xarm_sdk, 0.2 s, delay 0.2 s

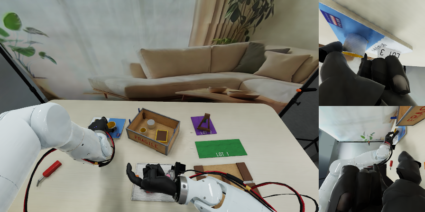R 321 62 179, 75 56 -35, 27 -74 -61, 66, tips -27 -112 202, -23 -192 198, -20 -127 109, -5 -129 101, 11 -125 93. L 589 283 41, 62 -41 -67, 54 84 -1, 51, tips -36 101 193, -34 164 190, -33 122 110, -15 126 104, -3 128 97. Camera 82 -11 704, 72 1 -70, 0 -100 -1
right.set_servo_cartesian([320.6, 61.8, 178.7, -120.0, -45.0, -31.0])
right.set_gripper_position(580)
right.move_thumb(-26.9, -112.0, 202.1)
right.move_index(-23.4, -191.7, 197.9)
right.move_middle(-19.7, -127.0, 109.5)
right.move_ring(-4.9, -129.2, 101.3)
right.move_little(11.0, -124.5, 92.5)
left.set_servo_cartesian([589.2, 282.5, 41.3, -178.9, 48.2, 148.1])
left.set_gripper_position(455)
left.move_thumb(-35.7, 101.5, 193.5)
left.move_index(-33.6, 163.6, 189.6)
left.move_middle(-33.4, 122.1, 109.8)
left.move_ring(-14.8, 125.9, 104.4)
left.move_little(-2.9, 128.2, 97.2)

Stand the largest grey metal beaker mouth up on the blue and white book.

right.set_servo_cartesian([320.6, 61.8, 178.7, -120.1, -45.0, -30.9])
right.set_gripper_position(603)
right.move_thumb(-26.6, -112.2, 202.0)
right.move_index(-23.1, -191.4, 197.9)
right.move_middle(-19.7, -127.1, 109.4)
right.move_ring(-5.0, -129.3, 101.2)
right.move_little(10.9, -124.6, 92.5)
left.set_servo_cartesian([588.2, 282.5, 40.9, -178.9, 48.2, 148.1])
left.set_gripper_position(600)
left.move_thumb(-42.8, 95.4, 193.3)
left.move_index(-39.1, 169.5, 192.0)
left.move_middle(-33.5, 122.1, 109.8)
